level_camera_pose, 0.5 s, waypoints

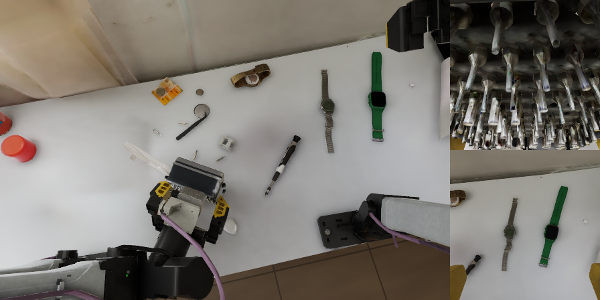R 315 387 318, -6 89 45, 99 0 14, 94. L -58 588 98, 30 37 88, 94 1 -33, 92. Camera 689, 0 95 31, 100 0 0
R579597329494589545599500514094 L486647274530537588594501467092

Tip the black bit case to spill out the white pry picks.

L486647275532537587594500465060
